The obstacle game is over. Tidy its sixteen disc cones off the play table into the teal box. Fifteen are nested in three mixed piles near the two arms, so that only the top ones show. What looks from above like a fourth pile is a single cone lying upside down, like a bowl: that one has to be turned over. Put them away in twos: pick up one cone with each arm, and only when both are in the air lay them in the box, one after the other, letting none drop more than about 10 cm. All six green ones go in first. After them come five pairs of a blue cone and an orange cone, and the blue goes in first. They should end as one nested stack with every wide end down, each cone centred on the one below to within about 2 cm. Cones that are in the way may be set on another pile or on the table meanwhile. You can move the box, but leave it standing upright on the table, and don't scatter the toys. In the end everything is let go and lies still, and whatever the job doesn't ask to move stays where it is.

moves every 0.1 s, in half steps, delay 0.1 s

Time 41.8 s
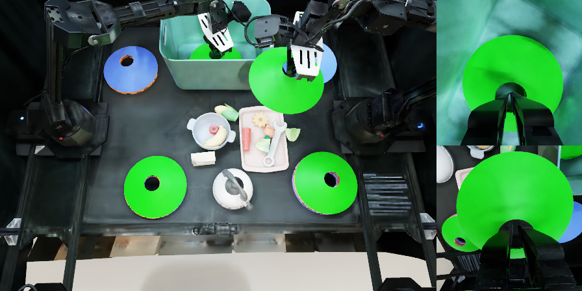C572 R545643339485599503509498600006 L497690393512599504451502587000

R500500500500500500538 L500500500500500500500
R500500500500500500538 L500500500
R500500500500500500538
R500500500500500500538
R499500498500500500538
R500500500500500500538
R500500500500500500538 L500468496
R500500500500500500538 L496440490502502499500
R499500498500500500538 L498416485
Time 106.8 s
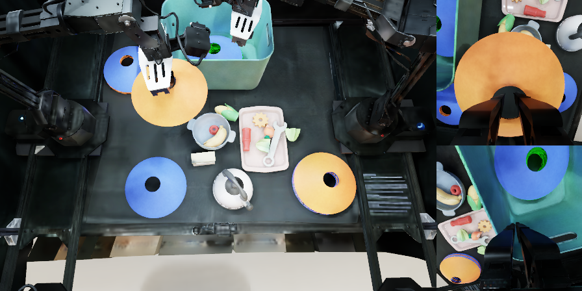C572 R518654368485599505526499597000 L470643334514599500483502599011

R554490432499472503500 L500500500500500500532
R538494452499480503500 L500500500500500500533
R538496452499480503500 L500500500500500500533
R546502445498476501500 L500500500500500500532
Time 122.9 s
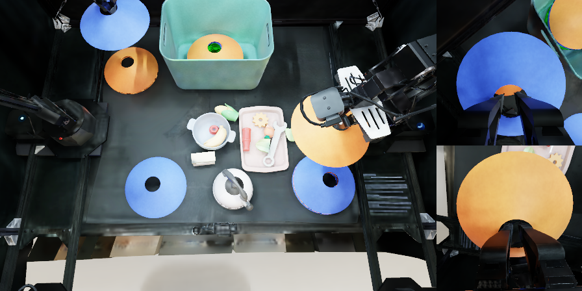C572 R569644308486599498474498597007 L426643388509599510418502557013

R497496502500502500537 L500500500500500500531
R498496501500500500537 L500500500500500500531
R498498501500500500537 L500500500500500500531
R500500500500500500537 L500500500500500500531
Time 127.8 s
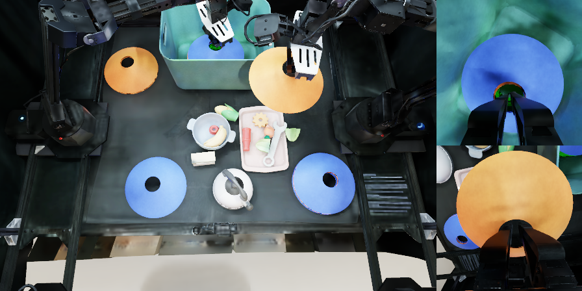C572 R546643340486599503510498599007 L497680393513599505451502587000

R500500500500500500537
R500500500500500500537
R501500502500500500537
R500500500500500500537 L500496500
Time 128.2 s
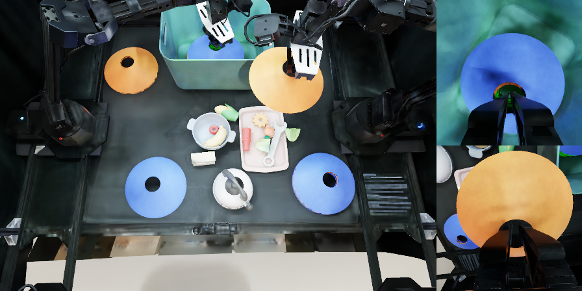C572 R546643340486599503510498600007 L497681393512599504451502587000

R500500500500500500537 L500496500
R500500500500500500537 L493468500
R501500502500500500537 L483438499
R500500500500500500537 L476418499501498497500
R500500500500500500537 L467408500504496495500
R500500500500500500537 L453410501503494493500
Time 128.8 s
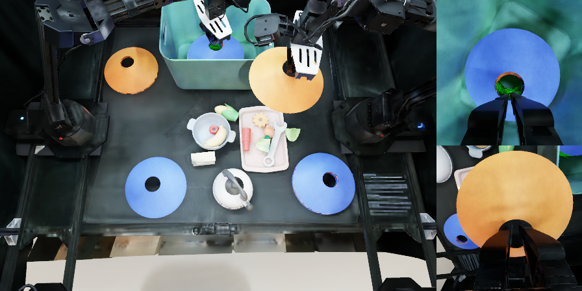C572 R546643340486599503510498600007 L494675391511599504451502587000

R500500500500500500537 L442414506502492496500
R500500500500500500537 L455444507501494497500
R483500525500506500537 L449456506501492497500
R464500549500512500537 L439458501500492500500
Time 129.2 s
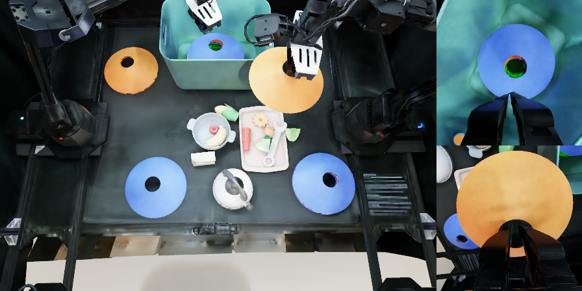C572 R545643340486599503510498600007 L487663391512599505449502586000

R455500567500516500537 L427448501501490497500
R467500549501512502537 L444462502501492497500
R466500550501510502537 L443472503501486497500
R459496555501510502537 L438478499502478499500
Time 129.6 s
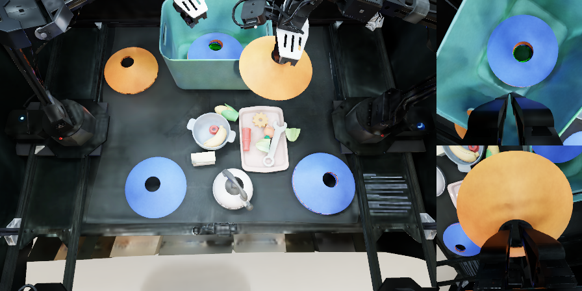C572 R539644349486599504518498598007 L478656390513599506445502584000

R453498568501514502537 L428476498502472499500
R468498551500512500537 L446482504502478499500
R467498549500512500537 L442488501502478499500
R462496555501512502537 L432496501499474498500
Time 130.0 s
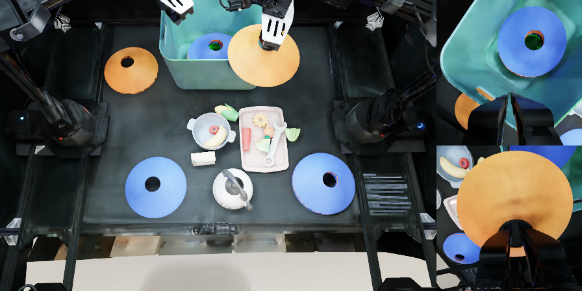C572 R531644359486599505524498597007 L468653389513599508435502576000

R455496567499516503537 L419494499501470497500
R470496550501512502537 L438498504502478499500
R470494550501512502537 L440500503500478500500
R461492553501512502537 L432506498500476500500
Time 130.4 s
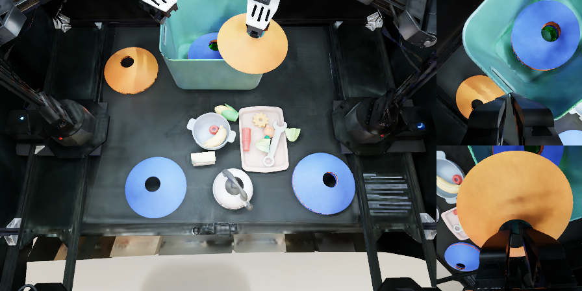C572 R524644368487599506531498595007 L457651388513599511426503567000

R456494566499516503537 L419506499500470500500
R470494550499514503537 L438504504502478499500
R469498548501514502537 L442510501500478500500
R461502551501514502537 L438518499500474500500
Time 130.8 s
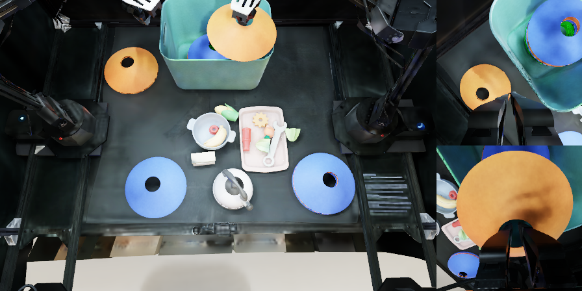C572 R517645377487599507538498593007 L446651387512598513417503556000

R455508559501516502537 L430520497500470500500
R471502544501514502537 L449516502501478502500
R476522529501508502537 L453524501499480503500
R473540517501502502537 L451534501498476501500
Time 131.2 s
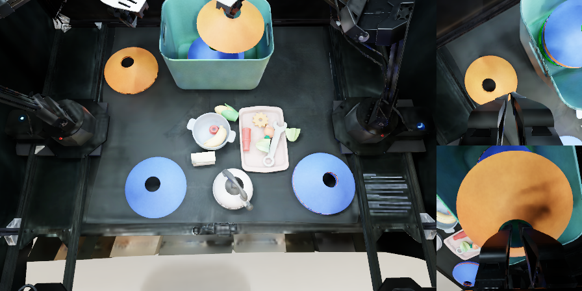C572 R510648385488599508545498590007 L437653386511598515410503544000

R465556515502498503537 L443538500500470500500
R477536508501498502537 L457530503500478500500
R481542503500498500537 L462544503499490503500
R478554500500498500537 L458560501
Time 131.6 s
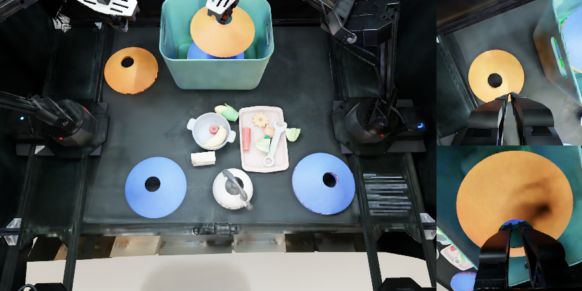C572 R505657388487599508545499589007 L430657385510598517406504533000

R472568497500496500537 L452572502
R481548493500496500537 L462556503
R486550492501498502537 L473560503
R489558493501498502537 L477574501
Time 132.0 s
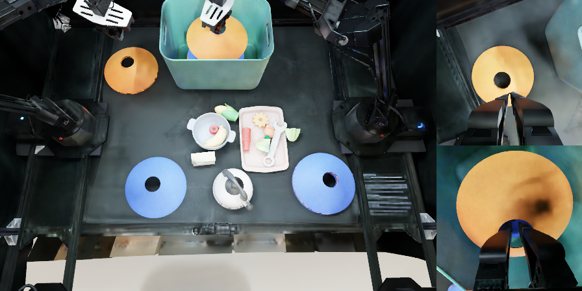C572 R501668389487599508544499590007 L424667385510598518405504532000

R491566494500498500537 L478582500
R493548493500498500537 L481566500
R496520493501498502492 L484560501
R500502493501498502492 L484558501495498503500
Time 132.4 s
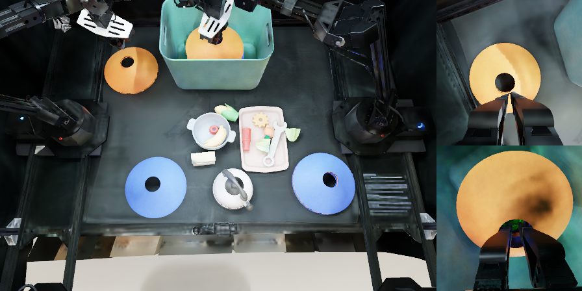C572 R499679389487599507544499590007 L422676385510598519405504532000

R500494493501498502495 L486556500495498503500
R501492494 L488548500495498503500
R501490494 L489542498495498503500
R503490493 L489536498495498503500
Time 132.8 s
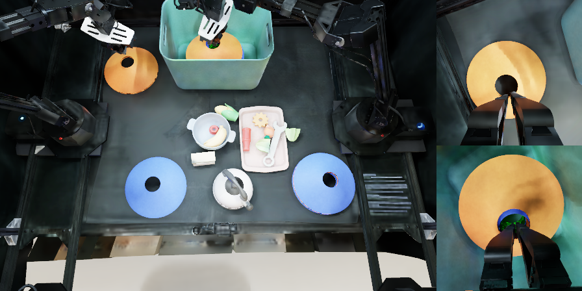C572 R499680389487599508543499590000 L421683386510598518405504532000

R500500500500500500500 L500500500500500500500
R500500500 L500500500
hold
L500506500
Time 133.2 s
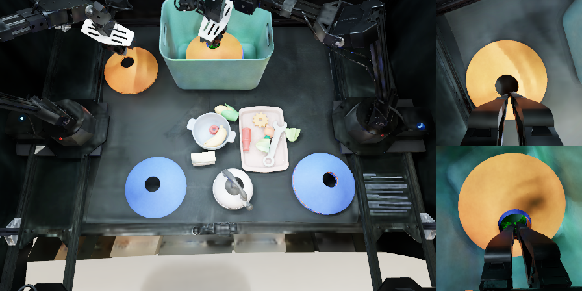C572 R499681389488599507543499590000 L421684386511598519405504532000

L500504500
L500506500
R507470493 L498508501
R515442486500498500500 L498508501
R516416480 L497510499
R521408470502496503500 L497510499
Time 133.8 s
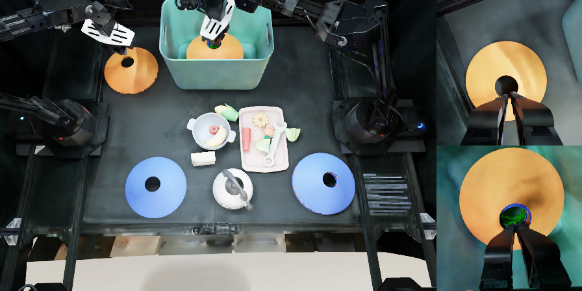C572 R501677387490599506543499590000 L421684386511597519405504532000

R526412460502494503500 L496512498
R532418456502494503500 L496512498
R524446466 L495512496
R529456463501494502500 L494514494
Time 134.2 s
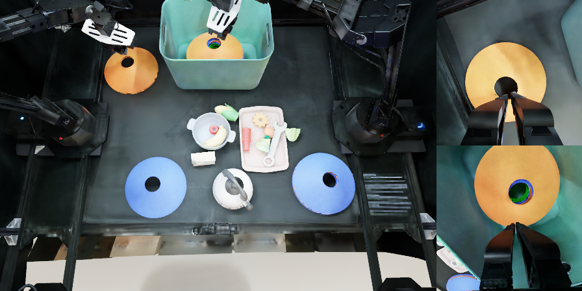C572 R506663381488599507540499591000 L421684386512597520406505532000

R537458453501492502500 L495514496
R544450446501490502500 L496512498
R529462460501492502500 L496508498
R534476457499486503500 L496508498
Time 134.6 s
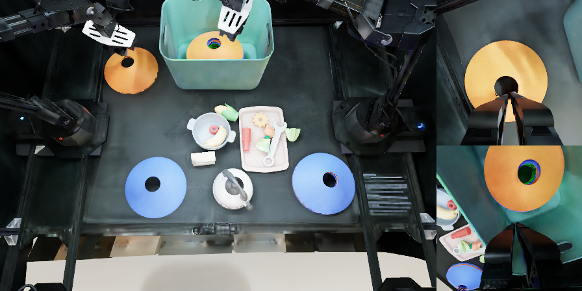C572 R512656374487599507536498593000 L421685386511598519405504532000

R543482449499478503500 L494508499
R549478438499472503500 L496508498
R530484455499480503500 L494506499
R532494454498480501500 L496506500497500502500
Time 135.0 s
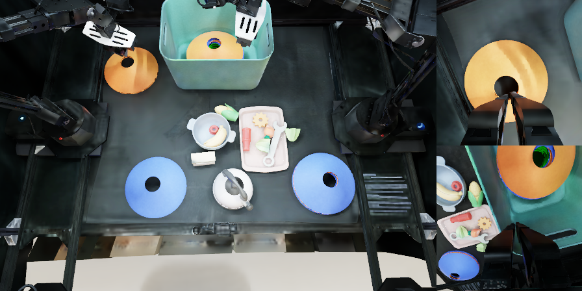C572 R520652367485599506524498597000 L421685386511598519406504532000

R542500447498478501500 L494508499
R551500435498474501500 L496506500
R534504450498482501500 L497504499
R536506451497482499500 L496504500
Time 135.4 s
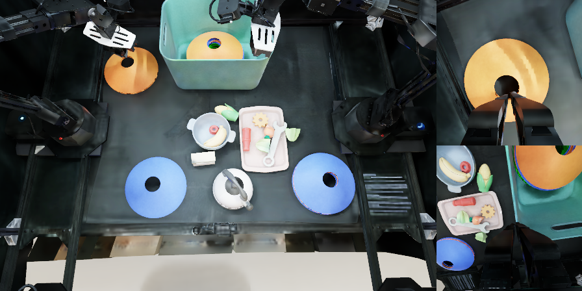C572 R527651358483598503511499599000 L421686386510598518406504533000

R542508447497478499500 L496504500
R549506436498474501500 L497506499
R534506450498480501500 L496506500
R536508451499480498500 L496506500
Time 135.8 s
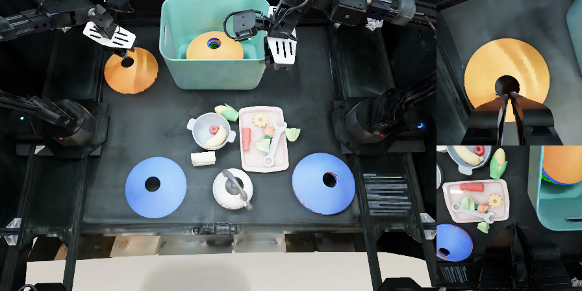C572 R535651350481598501497499600000 L420687386510598518406504533000

R542510447499478498500 L497504499
R549510436499474498500 L499504498
R534508452497480499500 L499504498
R536510451496480498500 L500504500
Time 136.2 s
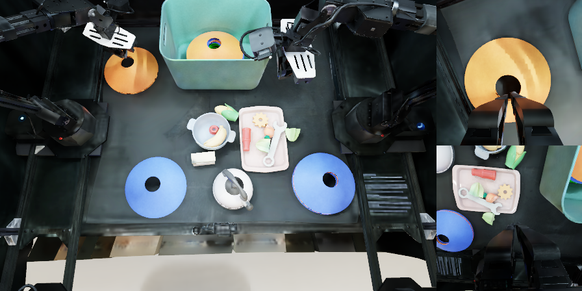C572 R543651342480598498484498599000 L420687386510598517405504532000

R542512447498480497500 L500504500
R548510434499474498500 L500504500498498501500
R534512450498480497500
R537512453498480497500
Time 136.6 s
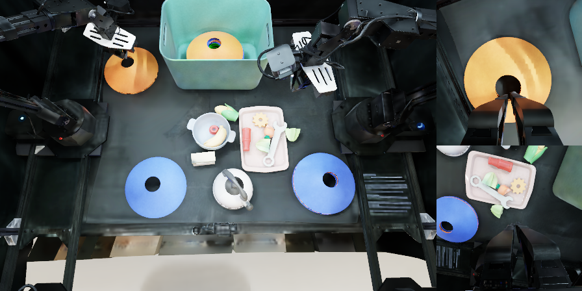C572 R550651333479598495471498596000 L420688385510598517405504532000

R542514447498478494500 L498502501
R551512435500472496500
R534512450500480496500 L498502501
R536512451500482496500 L500502500
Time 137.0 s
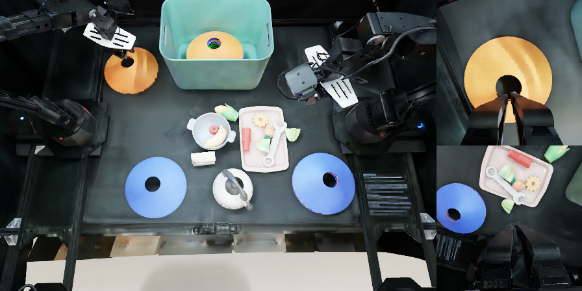C572 R557651324478597492458498591000 L420688386509598517405504532000

R542514447498478494500 L500504500
R549514436500474496500 L500506500
R535514454500482496500 L499504498
R537516453501482494500 L497504499
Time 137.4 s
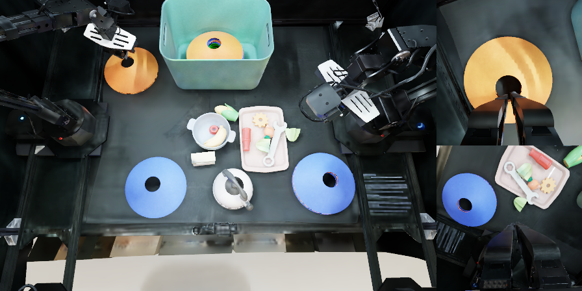C572 R565651316478597489446498584000 L420689386509598517405504532000

R541520448501478494500 L497504499
R549520436501472494500 L497506499
R533518455501482494500 L499504498
R530528457501480494500 L500504500
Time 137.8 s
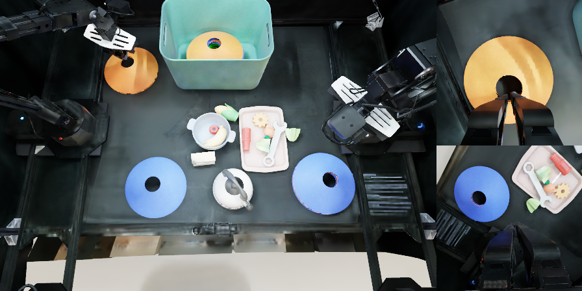C572 R572652308480597485434498575000 L420689386509598517405504532000

R534538452502476496500 L500504500
R537540446502472496500 L498504501
R534554450504480495500 L499504498
R530566455503490493500 L498504501498500501500
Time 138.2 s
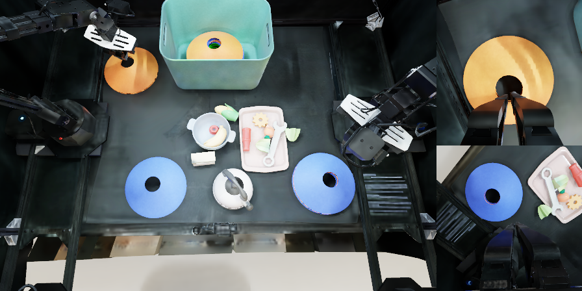C572 R578656300481596482424497565000 L420690385509598517405504532000

R530574455504494495500 L498504501
R524582463504496495500
R518590472506498494500 L500502500
R510590479504500495500
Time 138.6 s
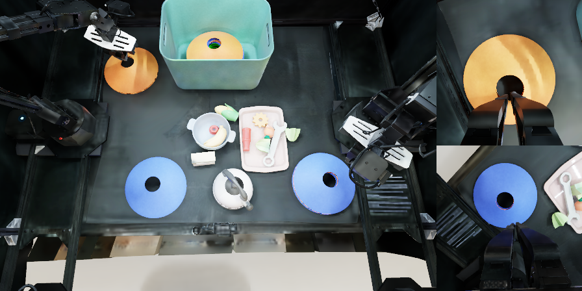C572 R583667293482596480421498561000 L419690385509598516405503531000

R508572486506502494500
R507564489506500494500 L500502500
R505558492504500495500
R503554493505500497500
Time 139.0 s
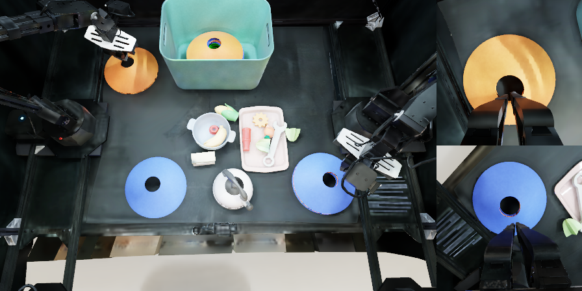C572 R584677291482596480421498561000 L419691385509598516405503531000

R504548495505502497500 L500502500
R505542497506502494500
R505538497506500494500
R503534498506502494500
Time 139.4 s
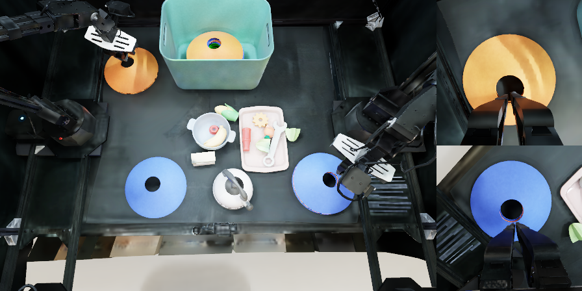C572 R584683290482596480421498562000 L419691385509598516405504531000

R504532500506502494500
R504532500504500495500
R504532500504500495500
R504528500507500496500
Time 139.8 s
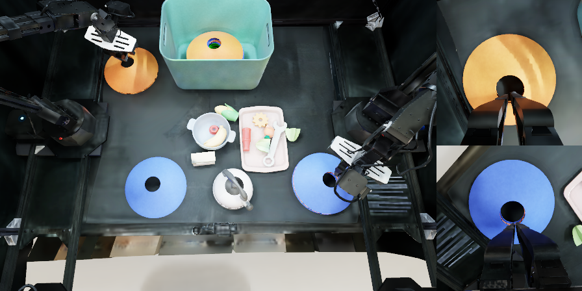C572 R584686289482596480421498562000 L419691385509598516405504531000

R506522501506500494500
R506518501506500494500
R504516502504502495500
R504514502505502497500
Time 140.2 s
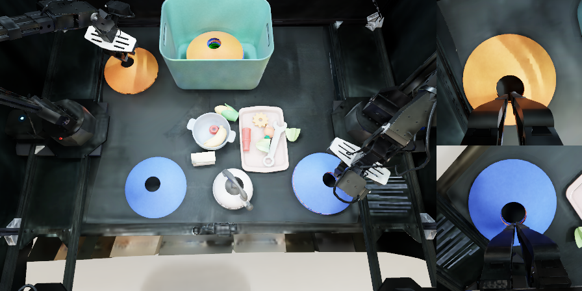C572 R584687289482596480421498561000 L419691385509598516405503531000

R504516502507502496500
R503512501
R500506500
hold
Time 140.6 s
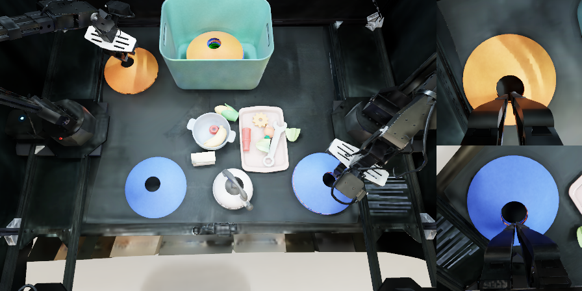C572 R585689289484597483421498562000 L419691385509598516405503531000

hold
hold
hold
hold
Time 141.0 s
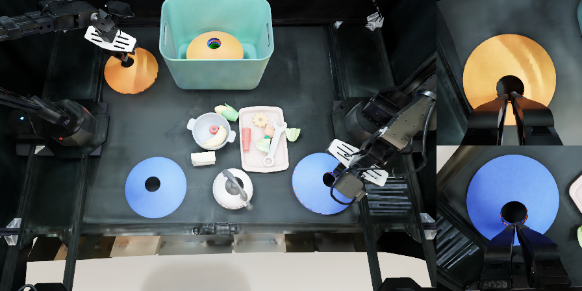C572 R585689289484597483422498562000 L419691385509598516405504531000

R499516498502498496500 L499514503497500502500
R498534497507498493500 L500526504496502505500
R497544495509498492500 L502532506495500503500
R497546495509498492500 L502532506495500503500
R494536494506500494500 L503524508
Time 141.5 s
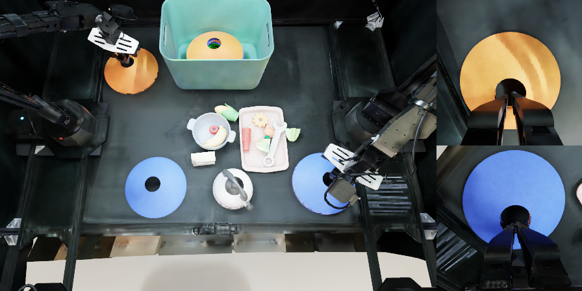C572 R585695289488599488421498561000 L419696386507599513405502532000

R494528494 L504516510
R494516494 L505508508
R496508493 L504506507
R498502497500498500540 L503500505502500499540
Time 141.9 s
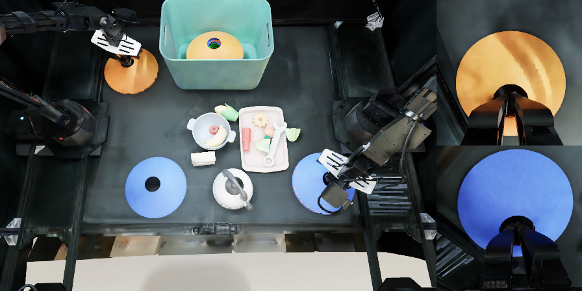C572 R584699288491599490421499561000 L419699387506599511405502532000

R497500499498500501540 L504496507503500498540
R497498499498500501538 L503498505502500499534
R497500499498500501538 L502498503502500499533
R497500499500500500537 L502498503502500499533
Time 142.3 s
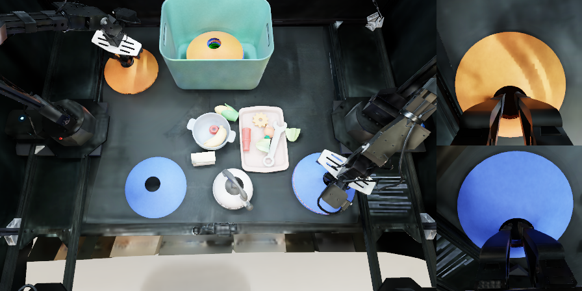C572 R584700288490599490421499561007 L420699387506599512405502532011

R497496499498500501537 L503494505503500498533
R497494499497500502537 L502492503503500498533
R498490497497500502537 L502488503503500498533
R497490499497500502537 L502486503503500498533
R496488498495500503537 L502484503503500498533
R496488498495500503537 L502484503503500498533
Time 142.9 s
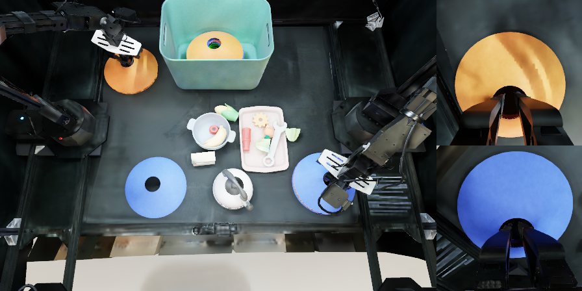C572 R584699287490599489421499561007 L420699387506599512405502532011

R496488498497500502537 L502484503505500497533
R499490498497500502537 L503484505505500497533
R499490498497500502537 L502486503503500498532
R497490499497500502537 L502488503503500498532
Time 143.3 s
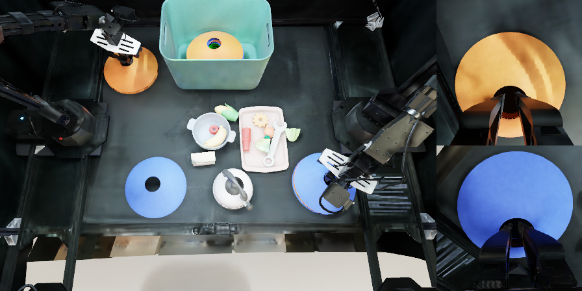C572 R584698287489599488421499561007 L420698387507599513405503532011

R498492501497500502537 L502486503503500498532
R498490501497500502537 L501486502503500498532
R500488500497500502537 L501486502503500498532
R500488500498500501537 L502484503503500498532
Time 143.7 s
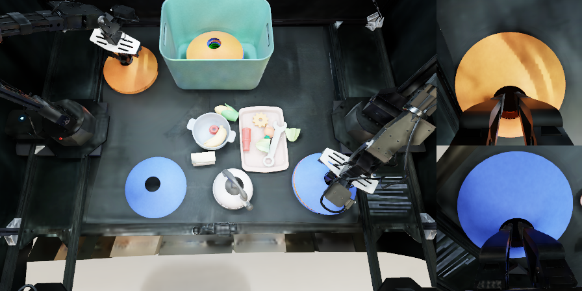C572 R583697287488598486421499561007 L420697387507599514405503532011

R498478501498500501537 L501474502503500498532
R498468501498500501537 L502462503503500498532
R494428502497500502537 L504428507503500498532
R489396505497500502537 L507400507503500498532
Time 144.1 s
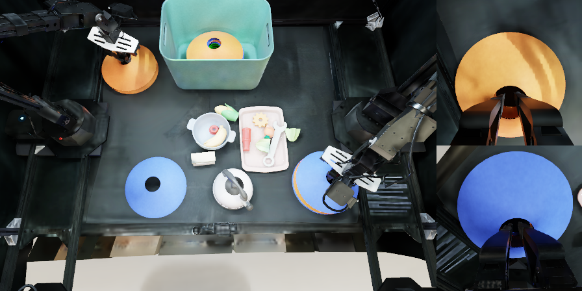C572 R584693288488598487421499561007 L419693387507599514405503531011

R478388518498516501537 L511382507503508498532
R471396533500532500537 L515378505502516499532
R464404544499540498537 L518378503500522500532
R460406549498542501537 L524378501500524500532
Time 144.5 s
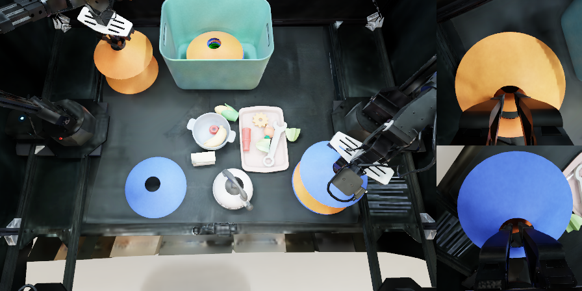C572 R582676291487599488428499569007 L420675388507599513407502537011

R458408553498544501537 L526378500500524500532
R459408555500542500537 L528378499502526499532
R457406556500542500537 L525380498500526500532
R457406556500542500537 L525382498500526500532
